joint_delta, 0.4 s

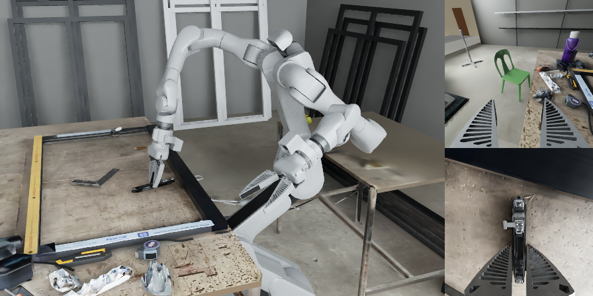R joints 42 -32 -142 -108 -39 22 30, 356 -111 25, 24 10 -97, -40 92 0, 26. L joints 122 -5 -88 -158 -59 60 -17, 100 584 258, 81 36 -47, 41 -91 0, 93. Base. Camera 397 1692 832, -17 -92 -34, -98 18 0

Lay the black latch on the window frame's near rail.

R557466530475533560528474 L500500500500500500500502
